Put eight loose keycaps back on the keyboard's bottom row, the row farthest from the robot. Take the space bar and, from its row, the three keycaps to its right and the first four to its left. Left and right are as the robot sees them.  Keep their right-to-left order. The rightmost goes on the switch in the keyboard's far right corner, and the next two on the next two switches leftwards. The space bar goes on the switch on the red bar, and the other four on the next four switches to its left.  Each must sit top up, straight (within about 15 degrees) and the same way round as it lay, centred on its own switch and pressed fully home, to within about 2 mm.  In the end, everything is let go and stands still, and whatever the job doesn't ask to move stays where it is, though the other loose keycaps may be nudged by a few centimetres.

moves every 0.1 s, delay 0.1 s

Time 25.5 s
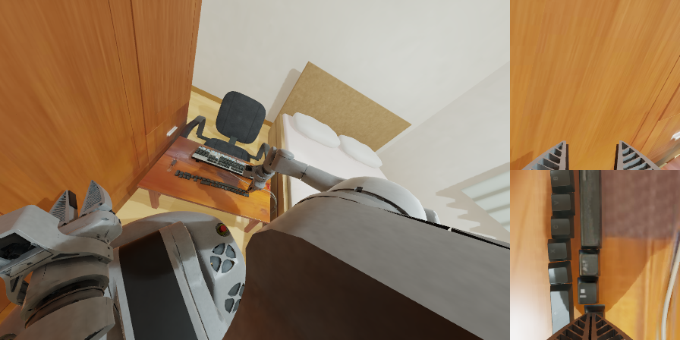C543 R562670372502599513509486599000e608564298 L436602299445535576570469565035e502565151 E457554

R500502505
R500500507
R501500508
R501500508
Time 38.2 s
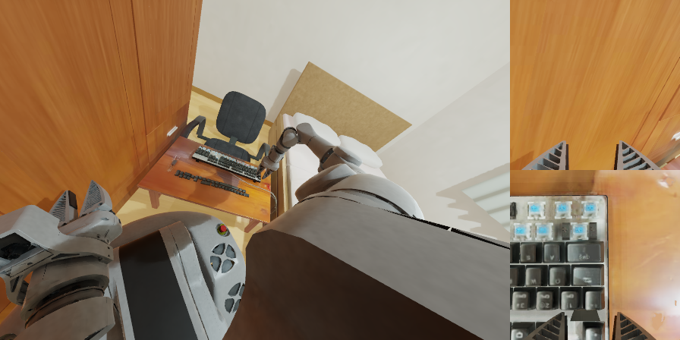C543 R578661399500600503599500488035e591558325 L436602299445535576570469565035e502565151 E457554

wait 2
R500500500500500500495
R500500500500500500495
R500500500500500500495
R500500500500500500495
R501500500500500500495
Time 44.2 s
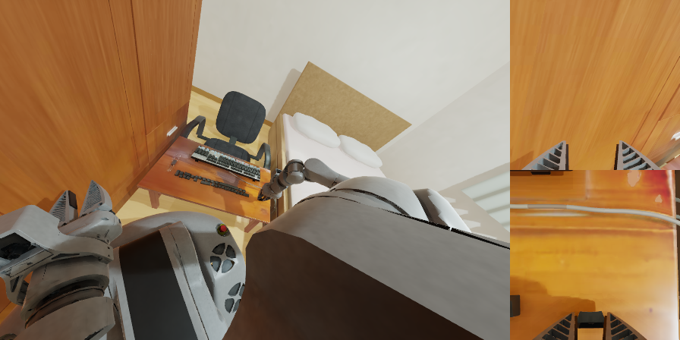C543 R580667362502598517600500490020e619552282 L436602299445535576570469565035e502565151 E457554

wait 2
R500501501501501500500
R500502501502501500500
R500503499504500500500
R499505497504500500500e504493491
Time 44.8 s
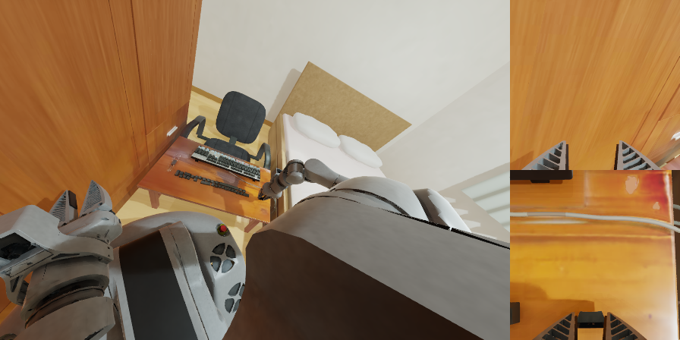C543 R581666364502598521600500490020e619551281 L436602299445535576570469565035e502565151 E457554

R499506495e504491497
R501507495
R501506497
R501506497
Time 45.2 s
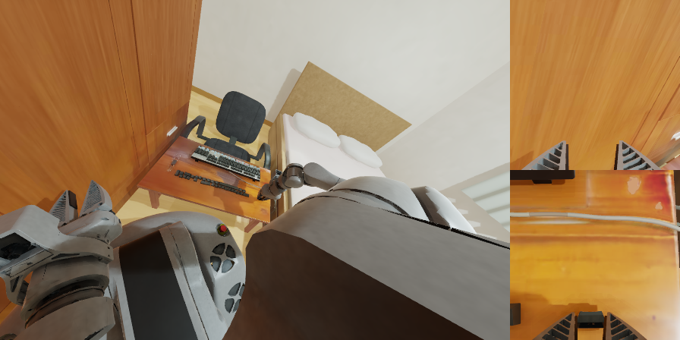C543 R580668363502597523599500490020e620550280 L436602299445535576570469565035e502565151 E457554

R501505498
R500504498e501493504
R499504499e501492505
R500504498
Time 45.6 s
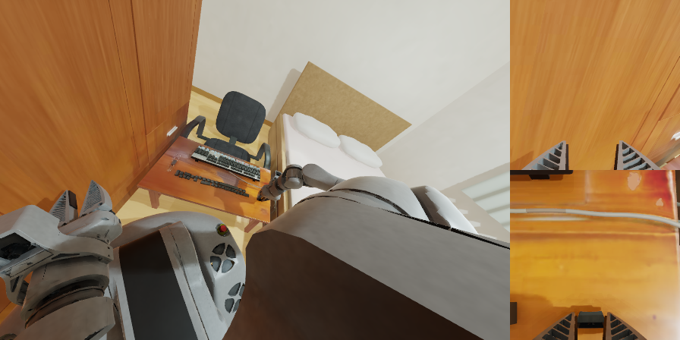C543 R580669363502597523599500490020e620549281 L436602299445535576570469565035e502565151 E457554

R500503499
R500503498
R500504497
R500504496
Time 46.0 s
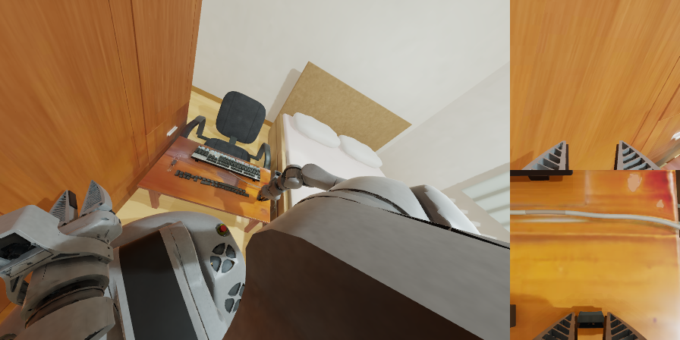C543 R580670363502597523599500490020e620548282 L436602299445535576570469565035e502565151 E457554

R500500500
hold
R500499499
hold
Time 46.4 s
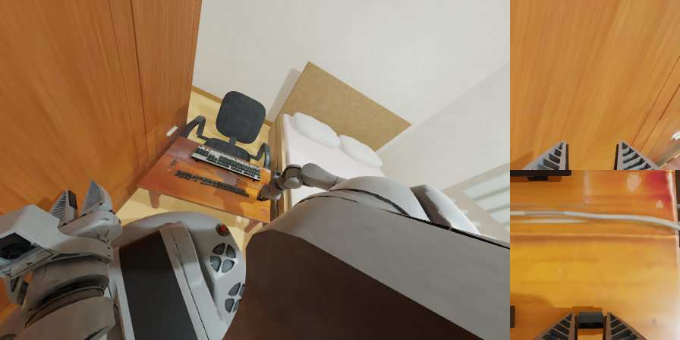C543 R581670364502597523599500490020e620548282 L436602299445535576570469565035e502565151 E457554

hold
R500501498
R500501498
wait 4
R500500500501500500515
R500500500501500500515
R500500500501500500510
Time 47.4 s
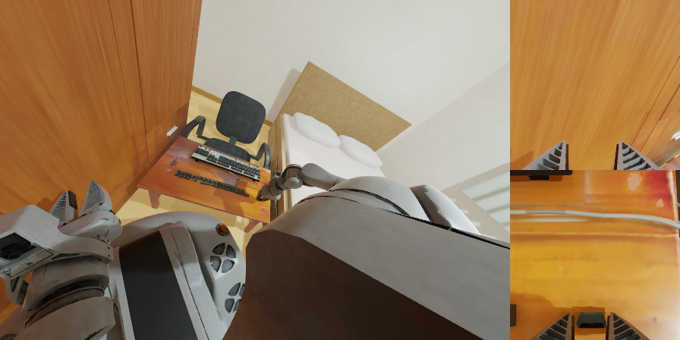C543 R580669363502597523599500490032e620548282 L436602299445535576570469565035e502565151 E457554

hold
hold
hold
hold
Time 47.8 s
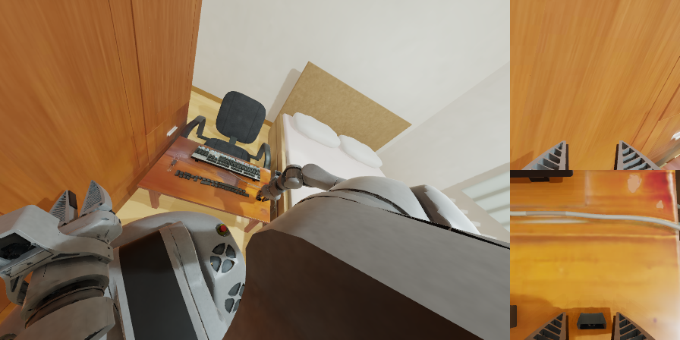C543 R580669364502597524599500490033e620548283 L436602299445535576570469565035e502565151 E457554

R500500500497500500500
R500499500494499500500
R500496502491499500500
R499494505489499501500
R498495506489499501500
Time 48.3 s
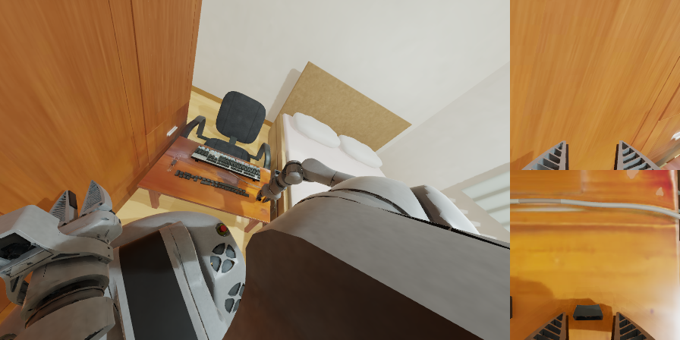C543 R581670362502599511599500490033e618547290 L436602299445535576570469565035e502565151 E457554

R497496507489499501500
R496497506491499501500
R497498505492499501500
R496498503496500501500
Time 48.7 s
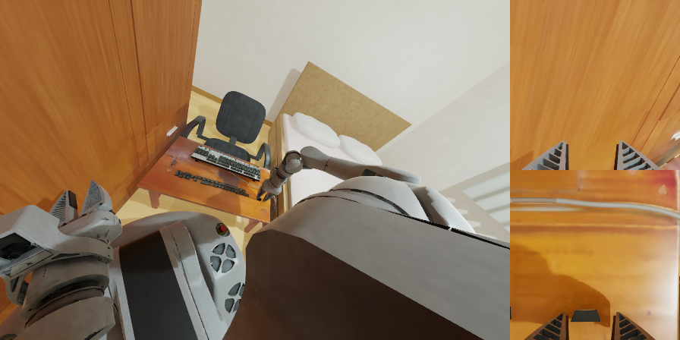C543 R581669362501600497599499490033e613545301 L436602299445535576570469565035e502565151 E457554

R497498504
R497498501
R497498502
R497498502
R497498502
R498499502
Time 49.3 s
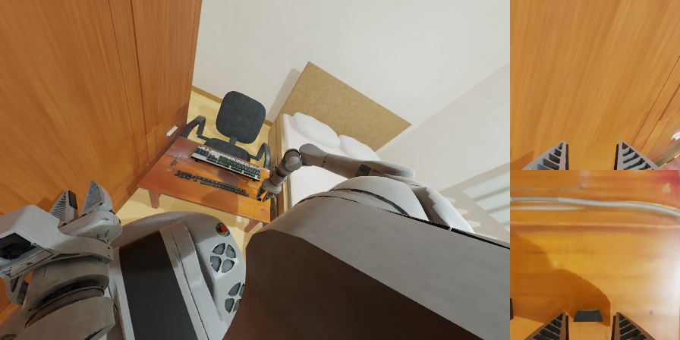C543 R581669363501600496599499490033e612545303 L436602299445535576570469565035e502565151 E457554

R498499502
R499499502
R499499502
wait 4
R500501500499499501500
R500503500499498501500
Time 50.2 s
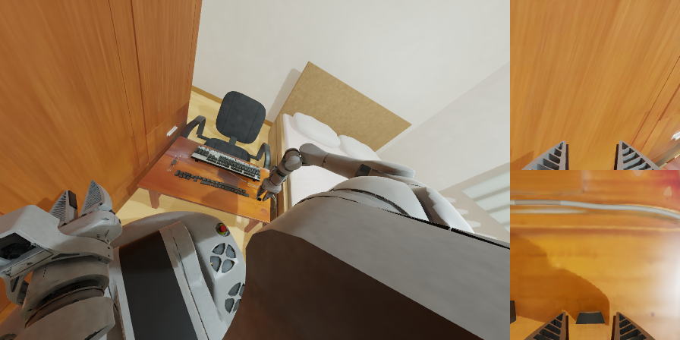C543 R580668364499600496600500490033e611545304 L436602299445535576570469565035e502565151 E457554

R501505498
R502505498
R502504499e500508498
R502504499e500510497
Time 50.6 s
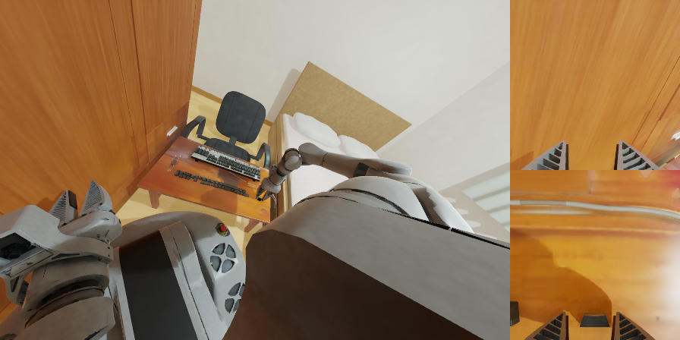C543 R581670363500600495600500491033e611545305 L436602299445535576570469565035e502565151 E457554

R499501503
hold
R503502497
R503502497e501505497
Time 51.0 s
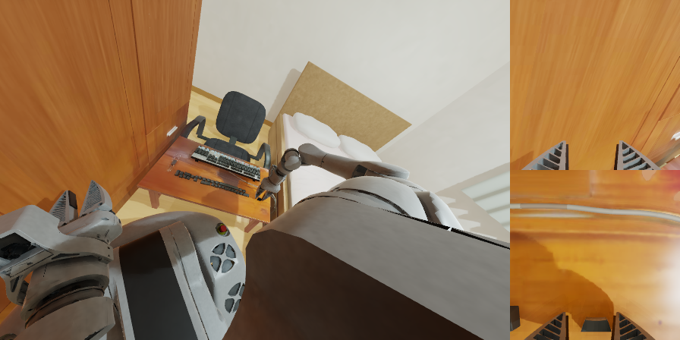C543 R580670365499600496600501491033e611547304 L436602299445535576570469565035e502565151 E457554

R503502497
hold
R502501499
R502501498
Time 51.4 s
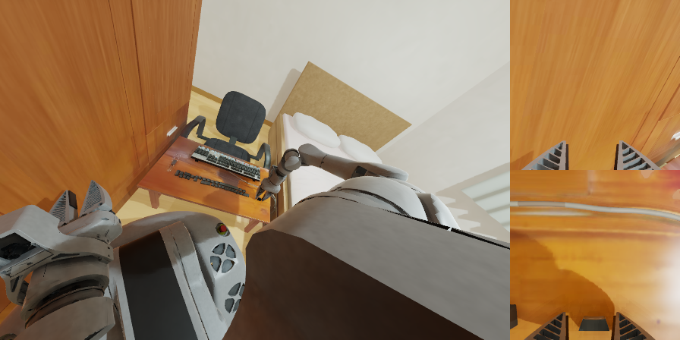C543 R580670364499600496600500492033e611548304 L436602299445535576570469565035e502565151 E457554

hold
R500501499500500500495
R500500500500500500495
R500500500500500500495
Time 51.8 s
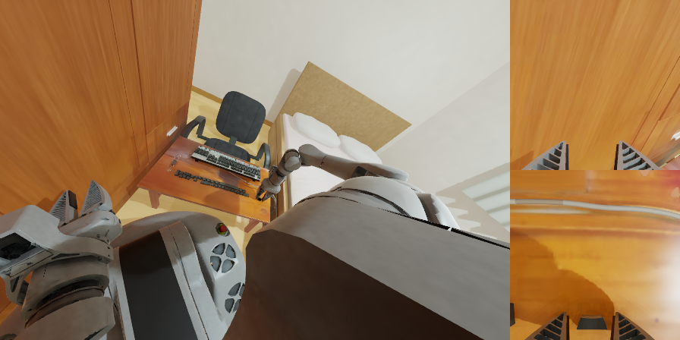C543 R580670364499600496600500492029e611548304 L436602299445535576570469565035e502565151 E457554

R501500500500500500495
R501500500500500500495
R500500500500500500495
R500500500500500500495
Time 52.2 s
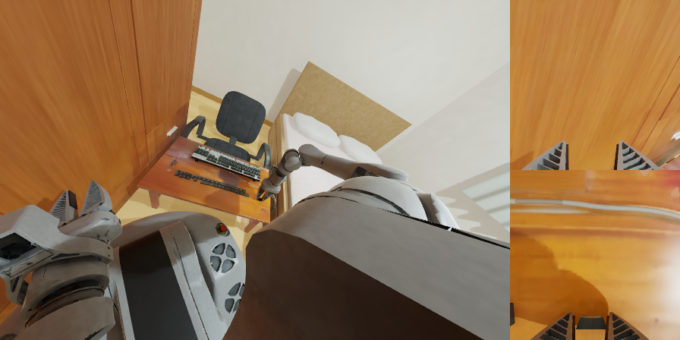C543 R580670364499600496600500492022e611548304 L436602299445535576570469565035e502565151 E457554

R500500500500500500495
R500500500500500500495
R500500500500500500495
R500500500500500500495
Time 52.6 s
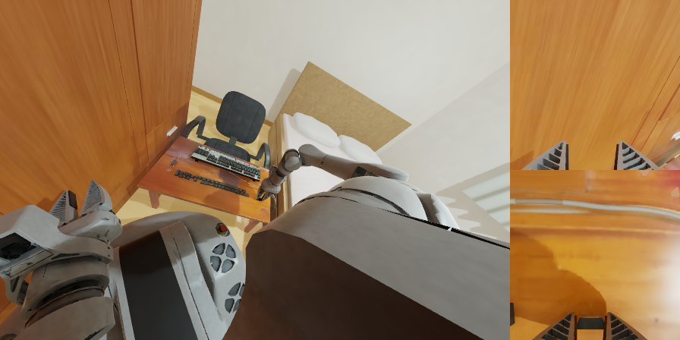C543 R580670364499600496600500492020e611548304 L436602299445535576570469565035e502565151 E457554

R500500500500500500508
hold
hold
hold
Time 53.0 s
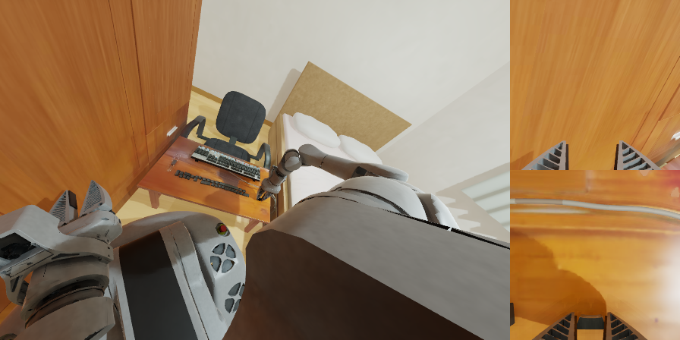C543 R580670364499600496600500492020e611549303 L436602299445535576570469565035e502565151 E457554

R500496500501500500500
R500491500502500499500
R499489501506501499500
R500490500509502500500
R501493499513502500500
